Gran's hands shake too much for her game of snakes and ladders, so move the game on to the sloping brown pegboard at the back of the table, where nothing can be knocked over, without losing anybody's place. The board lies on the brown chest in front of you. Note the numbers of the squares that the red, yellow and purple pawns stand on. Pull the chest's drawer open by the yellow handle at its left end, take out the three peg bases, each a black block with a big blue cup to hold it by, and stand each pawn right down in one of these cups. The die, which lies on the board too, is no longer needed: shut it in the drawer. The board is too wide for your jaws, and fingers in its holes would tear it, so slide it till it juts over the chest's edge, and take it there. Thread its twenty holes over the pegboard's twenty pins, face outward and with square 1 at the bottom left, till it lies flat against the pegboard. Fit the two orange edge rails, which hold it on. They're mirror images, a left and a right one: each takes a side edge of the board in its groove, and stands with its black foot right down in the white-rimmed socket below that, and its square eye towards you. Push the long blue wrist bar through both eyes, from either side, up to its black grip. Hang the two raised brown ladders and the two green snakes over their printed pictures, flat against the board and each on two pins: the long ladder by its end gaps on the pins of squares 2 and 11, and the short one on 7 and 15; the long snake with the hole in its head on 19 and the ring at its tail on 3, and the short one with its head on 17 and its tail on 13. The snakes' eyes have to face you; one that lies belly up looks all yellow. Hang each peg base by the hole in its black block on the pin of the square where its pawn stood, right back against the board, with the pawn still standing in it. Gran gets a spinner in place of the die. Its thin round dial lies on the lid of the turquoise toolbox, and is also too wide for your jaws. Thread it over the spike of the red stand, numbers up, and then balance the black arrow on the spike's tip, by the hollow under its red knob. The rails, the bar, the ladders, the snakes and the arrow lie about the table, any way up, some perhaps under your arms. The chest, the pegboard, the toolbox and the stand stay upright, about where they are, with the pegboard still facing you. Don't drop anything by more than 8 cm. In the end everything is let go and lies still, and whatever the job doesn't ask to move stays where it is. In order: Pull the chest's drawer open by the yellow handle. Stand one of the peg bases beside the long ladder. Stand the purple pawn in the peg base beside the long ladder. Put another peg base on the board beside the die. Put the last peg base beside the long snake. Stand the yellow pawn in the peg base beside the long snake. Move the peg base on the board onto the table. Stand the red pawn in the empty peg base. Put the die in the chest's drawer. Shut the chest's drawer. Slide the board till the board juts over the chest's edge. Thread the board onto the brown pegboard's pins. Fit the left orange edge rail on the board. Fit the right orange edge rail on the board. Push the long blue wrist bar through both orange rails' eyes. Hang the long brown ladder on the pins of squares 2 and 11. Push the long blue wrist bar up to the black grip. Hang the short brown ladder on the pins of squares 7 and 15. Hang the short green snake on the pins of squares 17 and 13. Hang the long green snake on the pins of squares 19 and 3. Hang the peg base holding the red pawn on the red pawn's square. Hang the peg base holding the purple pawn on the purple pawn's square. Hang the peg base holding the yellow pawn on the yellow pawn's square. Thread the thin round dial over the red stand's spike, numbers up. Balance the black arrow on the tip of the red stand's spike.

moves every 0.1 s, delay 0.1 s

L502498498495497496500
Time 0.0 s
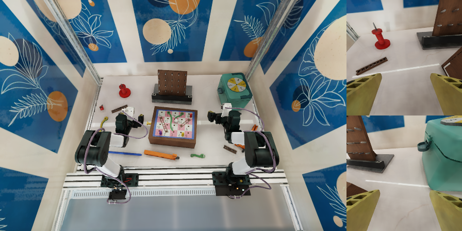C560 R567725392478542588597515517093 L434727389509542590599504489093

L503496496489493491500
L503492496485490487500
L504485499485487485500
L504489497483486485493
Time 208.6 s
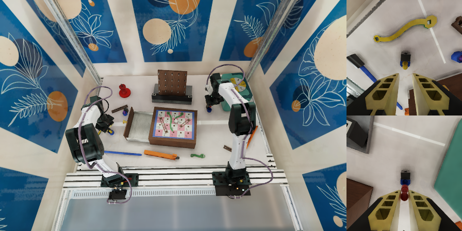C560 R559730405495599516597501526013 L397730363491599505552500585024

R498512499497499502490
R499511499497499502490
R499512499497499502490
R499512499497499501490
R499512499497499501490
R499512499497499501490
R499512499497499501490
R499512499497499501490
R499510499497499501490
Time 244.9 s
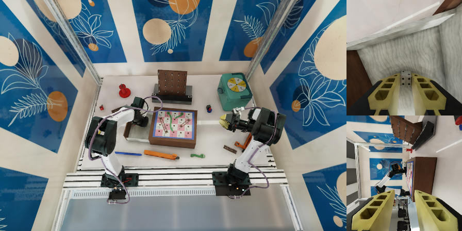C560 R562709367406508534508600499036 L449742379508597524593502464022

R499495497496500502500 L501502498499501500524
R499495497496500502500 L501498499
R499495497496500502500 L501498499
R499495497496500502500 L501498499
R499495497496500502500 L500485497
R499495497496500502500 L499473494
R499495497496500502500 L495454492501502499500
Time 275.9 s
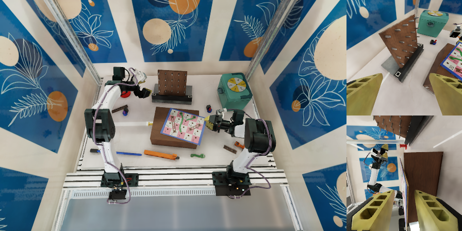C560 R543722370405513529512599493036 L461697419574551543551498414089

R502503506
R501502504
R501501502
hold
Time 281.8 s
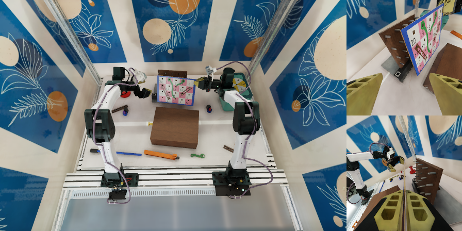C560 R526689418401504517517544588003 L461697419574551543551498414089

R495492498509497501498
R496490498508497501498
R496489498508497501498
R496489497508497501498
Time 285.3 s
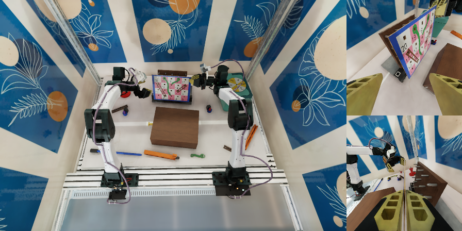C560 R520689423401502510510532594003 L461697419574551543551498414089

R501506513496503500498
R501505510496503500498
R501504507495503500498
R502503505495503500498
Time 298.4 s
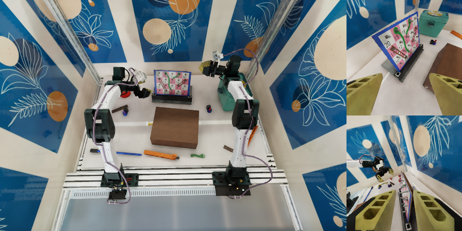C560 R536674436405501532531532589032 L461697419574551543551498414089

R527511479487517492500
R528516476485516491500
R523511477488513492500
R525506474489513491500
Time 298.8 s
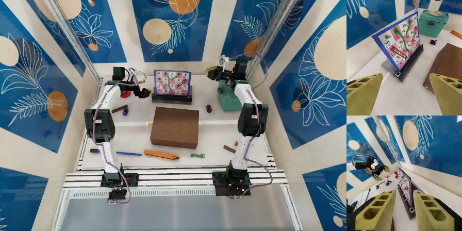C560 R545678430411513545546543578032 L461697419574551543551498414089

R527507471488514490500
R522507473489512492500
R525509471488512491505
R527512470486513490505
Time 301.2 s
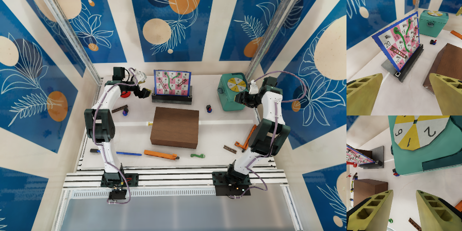C560 R594704392464582545589544490042 L461697419574551543551498414089

R525514463483511491500
R521512467485509492500
R523515464483511492500
R525518463481512491500
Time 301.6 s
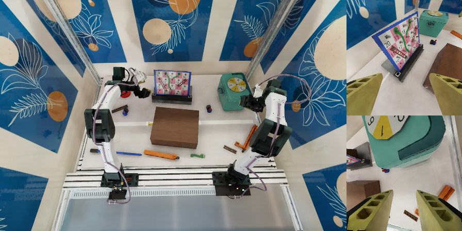C560 R602708386474589538591536478042 L461697419574551543551498414089

R521516467483511493500
R523520465481512493500
R525524463479513493500
R521523467481511494500
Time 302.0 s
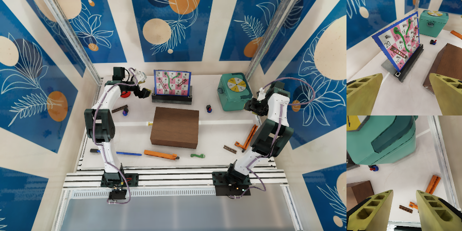C560 R609711380484594529590526465042 L461697419574551543551498414089

R523525465480512493500
R525526463479513493500
R521524465481512494500
R518528466482511495500
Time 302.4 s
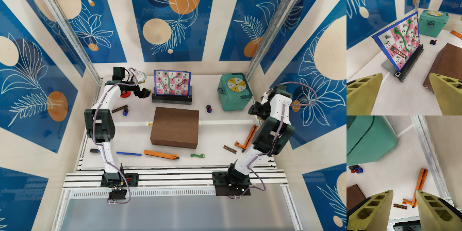C560 R618717374492598518587515453042 L461697419574551543551498414089

R513529469483509495500
R510531471485508496500
R509528475487507496500
R507524481491506496500
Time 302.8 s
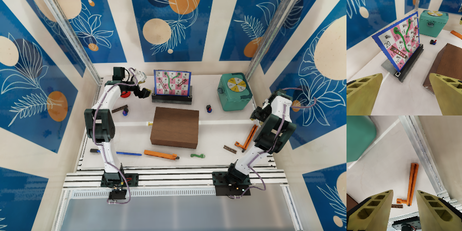C560 R622724368495600506584507446042 L461697419574551543551498414089

R505520487494504496500
R503519489495503496500
R502518489495502497500
R502517490495502497500
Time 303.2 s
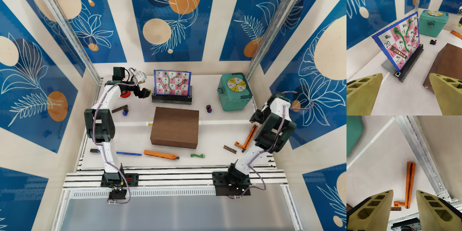C560 R623729366497600503582504444042 L461697419574551543551498414089

R501516490495502498500
R501516490496502498500
R500515489496502498500
R500512489496502498500
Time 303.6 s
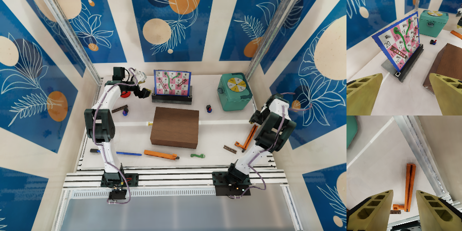C560 R623731366497600503582504444042 L460697419574551543551498414089

R500509489496502498500
R500507489495502498500
R500507488495502498500
R500507488495502498500
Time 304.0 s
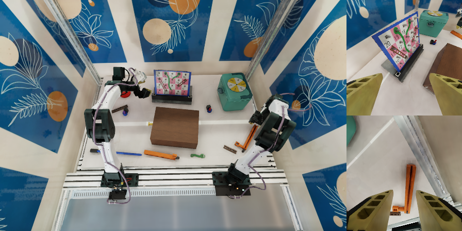C560 R623732366498600504582504444042 L460697419574551543551498414089

R499507488495502498500
R500507488495502498500
R500507488495502498500
R499507488495502498500
R499507488495502498500
R499507488495502498500
R499507488495502498500
R499507488495502498500
R499505490496502499500
R500502494
R501500498
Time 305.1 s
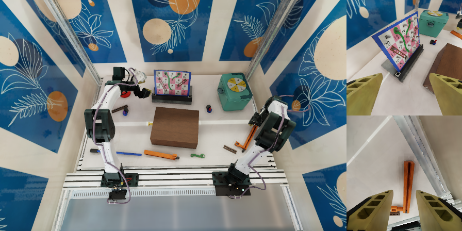C560 R623734364499600500582501442042 L460697419574551543551498414089

R500500498
hold
hold
hold
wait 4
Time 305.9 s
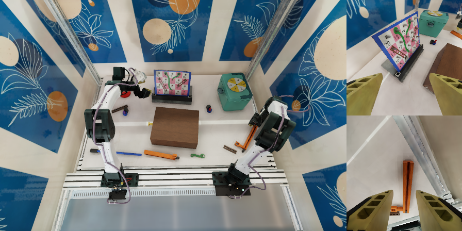C560 R623734363499600499581501442042 L460697419574551543551498414089

hold
R504504503502500498500
R507510507503500497500
R507515506503500498500
R507517506503500498500
R506520503
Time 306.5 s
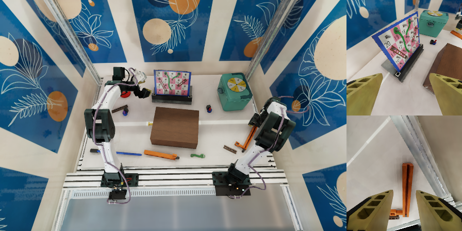C560 R624736364501600501581500442042 L460697419574551543551498414089

R505520502
R505516503
R503513502500500500500
R502512500499500501500
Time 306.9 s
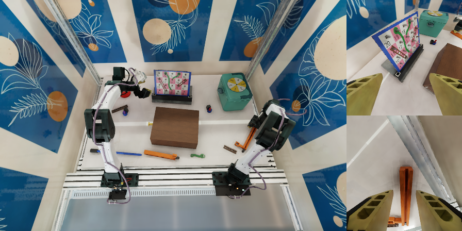C560 R625742364501600502581500441042 L460697419574551543551498414089

R500512497
R499513495497500502500
R498512495497500502500
R499509497
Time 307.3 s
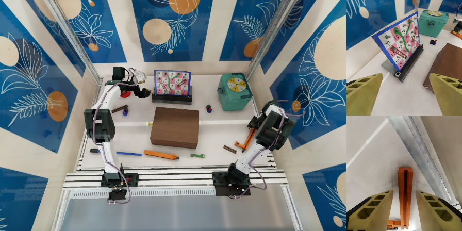C560 R625744363500600501581500441042 L460697419574551543551498414089

R500507498
R500505499
R501505499
R500505499
R500505499
R500505499
R500505499
R500505499
R500504499
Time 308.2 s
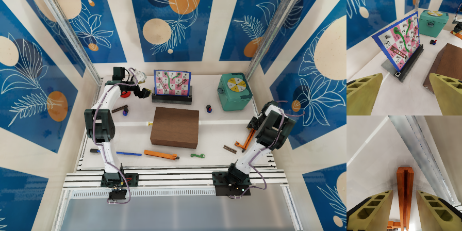C560 R625745363500600500581500441042 L460697419574551543551498414089

hold
hold
R501500500500499500460
R500500500500499500460
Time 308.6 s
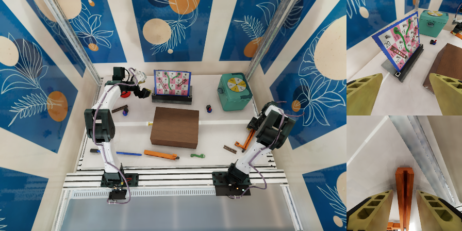C560 R625746363499600499581500441042 L460697419574551543551498414089

R500500500500499500479
R500500500500500500479
R500500500500500500479
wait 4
R500489500
R500478500
R494466493
R489455486501499499490
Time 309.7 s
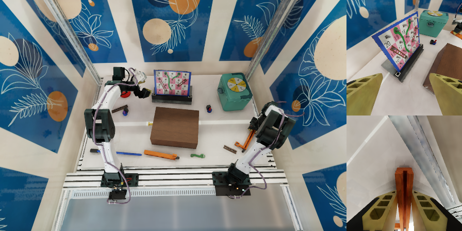C560 R625746363499600499580500441022 L460697419574551543551498414089

R487451484
R480451479504498496490
R471459472504497495490
R464465467504496494490
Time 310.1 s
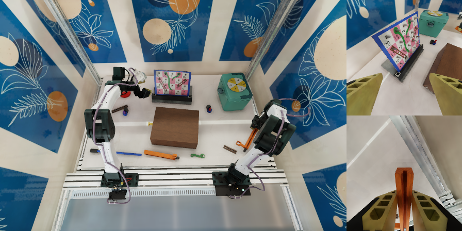C560 R623735359503600503580500441022 L460697419574551543551498414089

R463465478508494491490
R465465489513494487490
R469467501518494486490
R474469510521494486490
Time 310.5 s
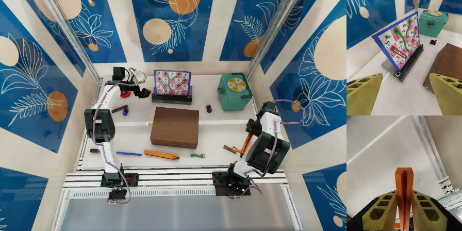C560 R612727352510599509584497446022 L460697419574551543551498414089

R480468521524495486490
R482467528527495487490
R481463534529495488490
R480460537530495490490
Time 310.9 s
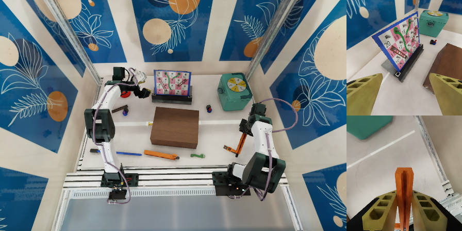C560 R602720355520593530589495454022 L460697419574551543551498414089

R479457539531495492490
R478455539531495494490
R484461532526497496490
R482459531526497498490
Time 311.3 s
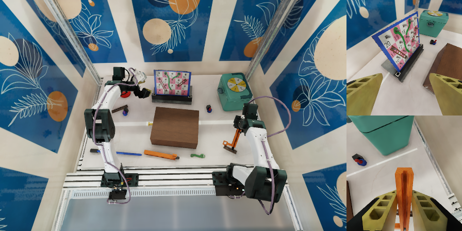C560 R595713363523583550592498461022 L460697419574551543551498414089

R478456531527496499490
R477457529526496500490
R475453530527495501490
R473451530528495502490
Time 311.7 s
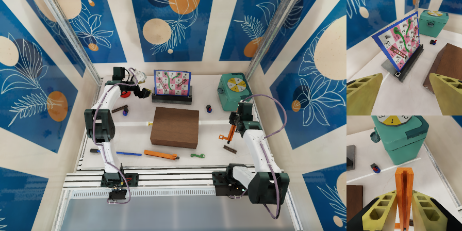C560 R588707370520574564594503467022 L460697419574551543551498414089

R472451528527495503490
R469448527527494504490
R468446526528494505490
R466444526528494506490
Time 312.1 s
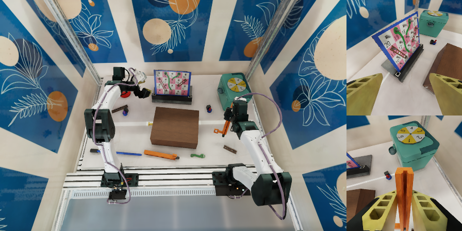C560 R579701377514565575597508475022 L460697419574551543551498414089

R464443525528494508490
R462443524527494509490
R461443523527493509490
R471450519522495508490
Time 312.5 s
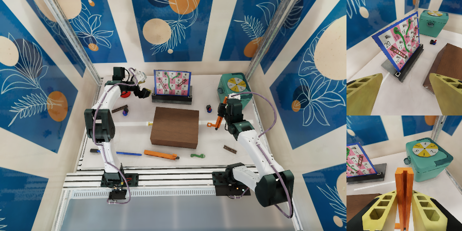C560 R568693382505553585598515485022 L460697419574551543551498414089

R470449518522495509490 L503492491501500498495
R465447518522494510490 L505485481502500497495
R457443519523492511490 L507477472504500496500
R466445516522494510490 L507472479506501496500
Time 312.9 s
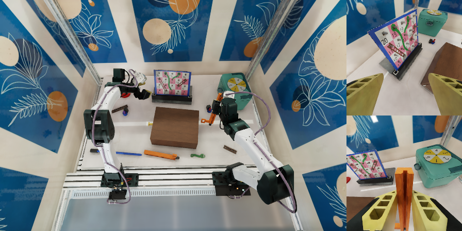C560 R559690386496545589598519494022 L460698416574552542552496415085

R466441515522494511490 L514470480508501494485
R462438515523493513490 L521475479507501493485
R454437516523491514490 L526481472505502492493
R463441513521493513490 L524481480505502493500
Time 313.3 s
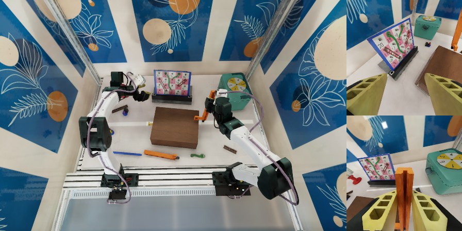C560 R548687389488538591597524503022 L463692408575548545553497415071

R462441511521493513490 L523478481507502492486
R453440510522491516490 L522479478507501492485
R455441509521490516490 L518484482505501493492
R447439508521487520490 L521481480506502493500
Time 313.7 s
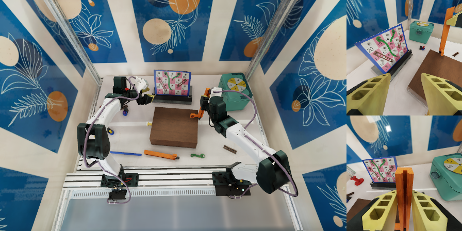C560 R543686391488535593598521505022 L468690401578543545552496415057

R456440504519488520490 L514482490506501494500
R460441503517488519490 L512487491505501495500
R451443501517486520490 L515486486505502494493
R440445502518484521490 L520487476505502493493
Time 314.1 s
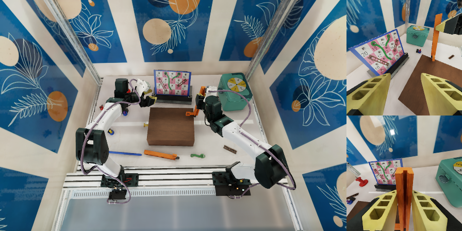C560 R536684394482529594597524511022 L472687396580538546551496414055

R434449502518483519490 L525486467506503491500
R453452502516487516490 L520483476507502492500
R458453502515489515490 L520484486507501493500
R459455502515489514490 L521487493506500493500
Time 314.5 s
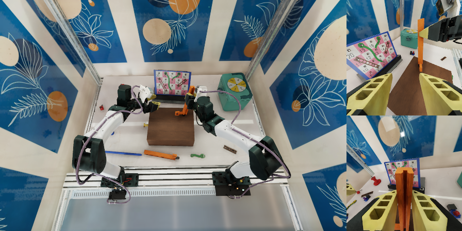C560 R521684395469524592592530523022 L478686387584533543548494412051

R456458501514489514490 L523492492505500494500
R459460500513489513490 L519492494505499495500
R464461498512490512490 L514490497505498495500
R472462498511492511490 L508488500506497496500
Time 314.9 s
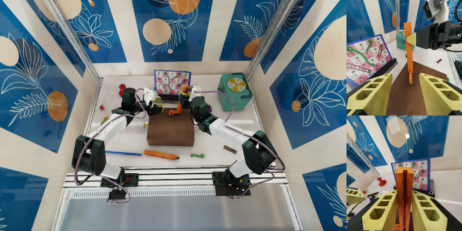C560 R512684396463519591590533530022 L485687383587529540544492411051

R479462497510493510490 L508490504505497497500
R483462497510494510490 L509492506505497498500
R485462497509494510490 L510493507505497499500
R485462497509494509490 L510496508504497499500
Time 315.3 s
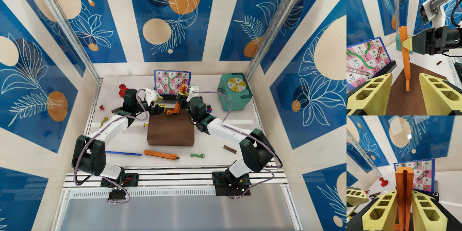C560 R509684396461518590589533532022 L488685383587526541544493411051

R486462497509495509490 L510497510503497499500
R486462497509495509490 L510499512503497499500
R486462497509495509490 L510499512502497499500
R486462497509495509490 L508497511503497499500
